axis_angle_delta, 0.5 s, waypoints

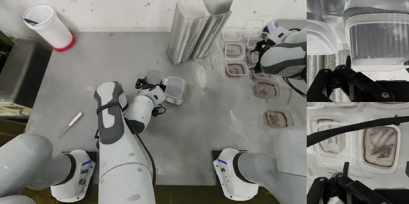R 512 -525 156, 40 -2 -92, -91 3 -40, 88. L 417 0 124, 83 -20 -53, 27 96 6, 82. Camera 70 2 717, 35 0 -94, -1 -100 0

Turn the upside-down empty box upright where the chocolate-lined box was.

right position: 0.0 0.0 0.0; rotation: -0.79 -0.49 0.37 0.1
left position: -1.0 -0.2 8.0; rotation: 0.99 -0.14 0.08 0.2; gripper: 8.3
